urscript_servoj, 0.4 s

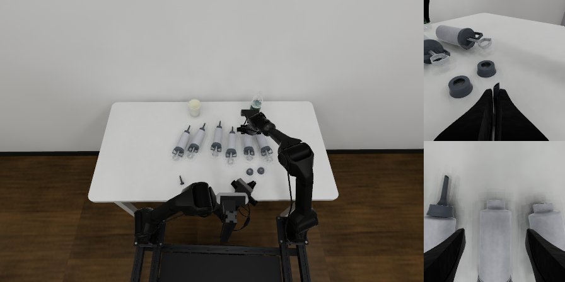R joints 23 123 -90 -11 44 27, 460 -153 78, 31 0 -95, 2 -100 1, 60. L joints -78 137 -56 -38 -64 12, 197 -155 38, 67 -69 -28, -71 -70 -1, 5. Camera -164 45 1079, 50 -1 -87, -1 -100 0
servoj([0.4024, 2.1428, -1.5664, -0.1983, 0.7710, 0.4681]) # right
rq_move(95) # right
servoj([-1.3593, 2.3826, -0.9848, -0.6672, -1.1122, 0.2028]) # left
rq_move(240) # left

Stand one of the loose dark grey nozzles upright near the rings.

rq_move(93) # right
servoj([-1.3728, 2.3408, -0.9407, -0.6812, -1.1209, 0.2079]) # left
rq_move(175) # left
